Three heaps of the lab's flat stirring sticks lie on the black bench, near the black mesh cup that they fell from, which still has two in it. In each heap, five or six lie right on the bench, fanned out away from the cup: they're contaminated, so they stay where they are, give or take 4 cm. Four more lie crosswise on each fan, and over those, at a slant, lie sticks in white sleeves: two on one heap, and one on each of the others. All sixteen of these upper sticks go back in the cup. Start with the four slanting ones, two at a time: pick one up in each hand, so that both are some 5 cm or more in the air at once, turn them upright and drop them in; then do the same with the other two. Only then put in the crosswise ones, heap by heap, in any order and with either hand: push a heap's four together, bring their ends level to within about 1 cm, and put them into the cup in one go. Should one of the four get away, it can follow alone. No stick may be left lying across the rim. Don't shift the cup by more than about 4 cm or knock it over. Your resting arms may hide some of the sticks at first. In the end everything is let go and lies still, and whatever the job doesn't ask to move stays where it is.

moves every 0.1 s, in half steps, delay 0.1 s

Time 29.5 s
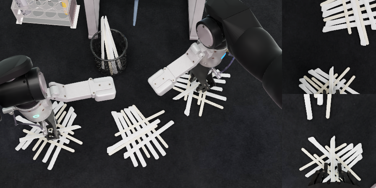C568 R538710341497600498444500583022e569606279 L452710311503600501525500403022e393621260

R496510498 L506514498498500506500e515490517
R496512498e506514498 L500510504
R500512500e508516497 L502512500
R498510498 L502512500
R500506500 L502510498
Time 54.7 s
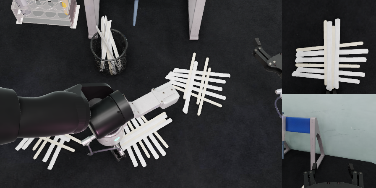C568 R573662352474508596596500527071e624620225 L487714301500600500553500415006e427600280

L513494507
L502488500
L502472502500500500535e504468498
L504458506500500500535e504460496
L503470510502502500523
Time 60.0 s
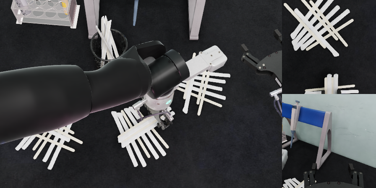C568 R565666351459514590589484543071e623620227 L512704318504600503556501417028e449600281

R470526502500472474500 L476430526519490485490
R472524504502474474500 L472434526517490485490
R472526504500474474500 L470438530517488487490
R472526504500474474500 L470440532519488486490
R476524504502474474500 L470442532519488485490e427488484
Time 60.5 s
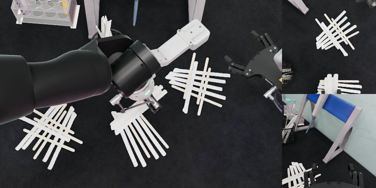C568 R556673351442527577569465564071e621621233 L506688324516597520564505423028e432589279

R476524504500474474500 L468444533517490485490e426498482
R480524504500474474500 L468450533517490485490
R480522504502472474500 L469452535517488485490
R482524503502472474500 L469452537517488485490
R482522505500474474500 L467454539519488485490
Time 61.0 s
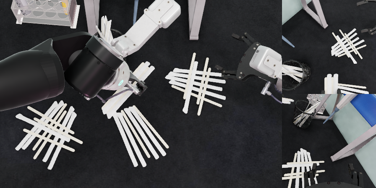C568 R550680351432542561539451578071e617621241 L499676332526590536572507431028e417587274

R484522505500474474500 L467458537519488486490
R484520503502474474500 L469460537517488487490
R486520503502474474500 L471462536517488485490e454518479
R486518503500472474500 L471464538519488485490e454522479
R488518505500472474500 L473472534517488485490
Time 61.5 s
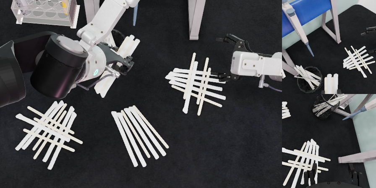C568 R546687351432559543506446584071e611620250 L492666341533578553579507440028e405589269

R488518505502472474500e469500537 L473474534515490485490
R490518503502474474500e467500535 L473476536517490485490
R488514505500474476500 L475478538517488487490
R492514505500472474500 L479482534515488487490
R494514504502472474500 L479482536517488485490
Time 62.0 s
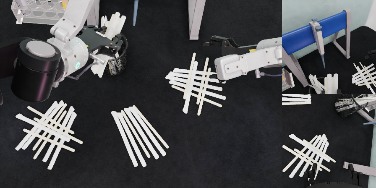C568 R543692350439575526471448581071e603619260 L487660351538564567585504448028e398593265

R496514504502474474500 L481486536517488485490
R496514502500474474500 L483490533515488487490
R496512502500472474500 L485492535515488487490
R498512504502472472500 L487492535517488485490
R498506504501486484500 L490498521509492491490e496524500
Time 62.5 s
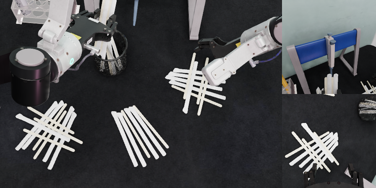C568 R542697350454588512440459568071e592616269 L484656360538547579590499457028e396598264

R498504502501486486500 L491502519508492493490
R504508502500480480500 L494496525513490489490
R496504502501484484500 L495500518509492491490
R500502502501486486500 L499502512508494493490
R506504502501482482500 L499498516511492491490
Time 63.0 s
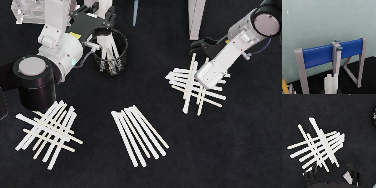C568 R541699350466594506425469558071e583615273 L483656364536537586593495463028e397604266

R500504502501482482500 L501502516511492491490
R500504502500478478500 L501504514509494491490
R504506502500474474500 L501502512509494491490
R500502502500472474500 L499500508506496496490
R502502502500472474500
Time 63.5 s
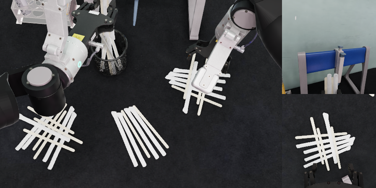C568 R542700350485599501410486541071e573613277 L484657367534526590594490467028e399608268

R500500504500478478500 L496496504
R500500502501482482500 L496496502
R502500502501490490500 L498496502
L498496502
R504498502
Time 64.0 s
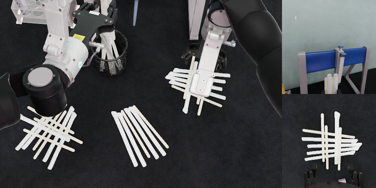C568 R542701350500600499403500526071e565613279 L484657368534526590594490467028e400608268

R502498502
R502498502
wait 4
L500512496
L500524494
L499548488
L501558482
L503560482
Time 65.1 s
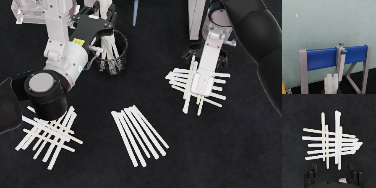C568 R542701350500600500403500526071e565613279 L483661367534525591594491468028e400610268

L503552484
L503534490
L503530490
L503528490
L503530490
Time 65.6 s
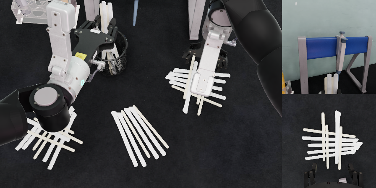C568 R542701350500600500403500526071e565613279 L483670364534525591594491468028e401614268

L503524492
L503520492
L503522492
L504516494
L502516494e500516498
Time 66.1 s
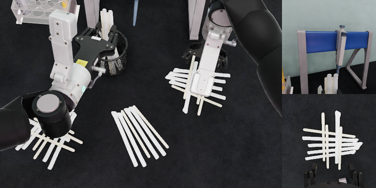C568 R542701350500600500403500526071e565613279 L483674363534525591594491468028e402616269

L502518494e500518498
L500516494
L500510496500498500517
L502506498500498500517
L504508496498500500512
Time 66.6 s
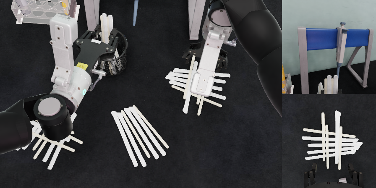C568 R542701350500600500403500526071e565613279 L483676362533525591594491468036e402618268

L504506496
L504506496
L502506496
L504506496
L504504498
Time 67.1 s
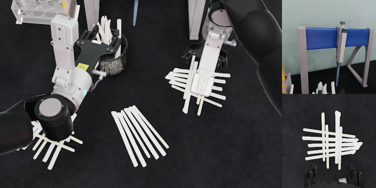C568 R542701350500600500403500526071e565613279 L483676362533525591594491469043e402618268

L502502498
hold
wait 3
R500508494 L493490485
R497516488 L486480471
R494524480 L475474458500506506500
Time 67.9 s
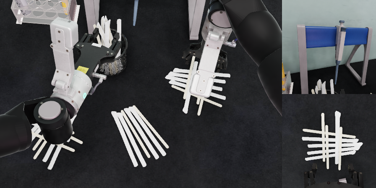C568 R542701350500600500403500526071e566613279 L483676360533526591594490468043e400617267

R494530476 L466474448499512510500
R494524480 L467478460499510508500
R497524484500502500500 L463484461497516512500
R497526488 L456492451494524521500
R499522488e498500500 L458492469497514514500
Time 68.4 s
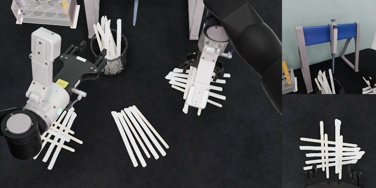C568 R541707346500600501404500527071e570614278 L476673347542533584590499456043e389611257

R497520492 L460496471497514514528e460488445
R500518498 L455506457494524521528
R498514498 L460500477497514512518
R500514496 L460502479499514514500
R500514498 L457514463496526520500
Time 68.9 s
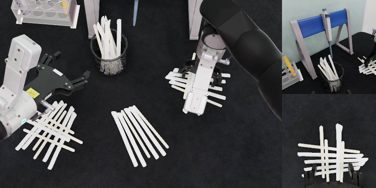C568 R541711345500600500404500527071e569615278 L466674338550544575580509441071e379607243

R500512498 L443518466494526523500
R498510498 L444518472494524525500
R498504498498500500486 L448520476494524525500
R498500496498500500486 L452520478494526523500
R498498498500500500477 L454522479494526523500
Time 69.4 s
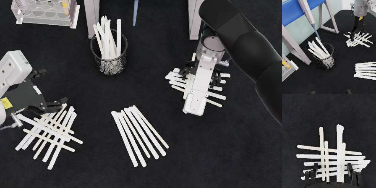C568 R541713345500600500404500527064e568616278 L455681327557560556558519421071e374605233

R498500498500500500483 L457522483494526525500
R498500498500500500470 L461522485494526525500
R498502498500500500478 L465522487496526524500e502502506
R498502498500500500487 L469524488494526525500e505502514
R498502498 L473526488492526523500
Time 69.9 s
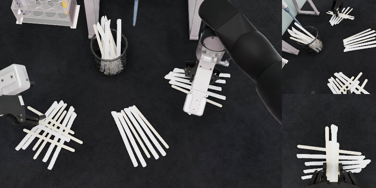C568 R541713345500600500404500527027e569616278 L445688321553576537531523408071e374604232

R498502498500500500511 L477524490494528523500
R500500498498500500511 L479522492494530523500
R497492492498500500508 L484520495494528525500
R499484484 L484518499494528525500
R494482480 L488516499494530525500
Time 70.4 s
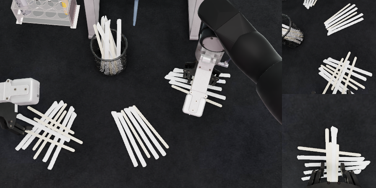C568 R540712343500600499404501527037e570616278 L440695317543589518501519402071e377602240

R495484482 L490514501496526522500
R495490488 L496508502497516514500e514502525
R495496490502500502471 L498506504497514512500e512506519
R495500490502500502471 L498508502497514512500
R497502488500498500483 L500506502497516512500
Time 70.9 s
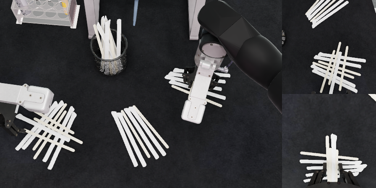C568 R539711339500600500404500527019e575613277 L437698316530595506480513403071e382601248

R497500490 L498506500497514510500
R500500496 L498506502495520516500
L496508502494528523500
Re496488502 L500502506496526520500
Re494486502 L498502506495518516500
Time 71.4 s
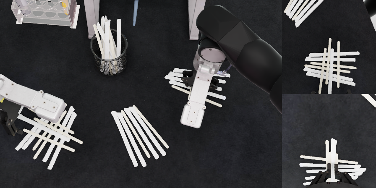C568 R539711337500600500404500526007e577612276 L437700315516599497462503408071e387599255

R502496504 L500500506499510508500
L500498506
hold
L498498504
L498498504
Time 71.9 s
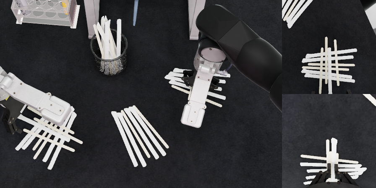C568 R539711337500600500404500526007e576611277 L437701316511599494456500410071e390598259

L498498504
hold
hold
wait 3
R492500471
R484502443
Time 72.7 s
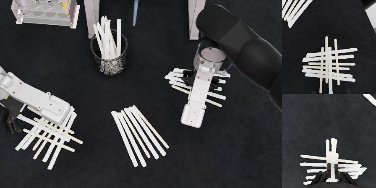C568 R538711337500600500404500527007e577611277 L437700316511599495456500410071e390598259

R485504437
R488504449
R493504458
R493506464
R496506470
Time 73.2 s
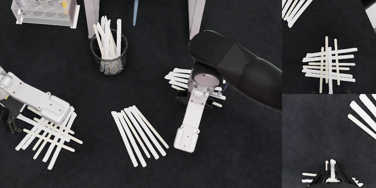C568 R535712324500600500404500527007e584608274 L437700316511599495456500410071e390598259

R496504476
R499502482
R499502484
R501502488
R502506494
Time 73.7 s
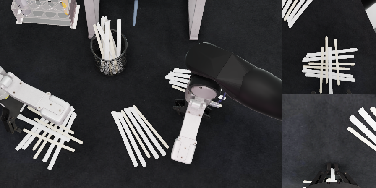C568 R533713319500600500404500527007e585608273 L437700316511599495456500410071e390598259

R504512498e494496502
R502514498e492498503
R502506500
R502506500
R504506498
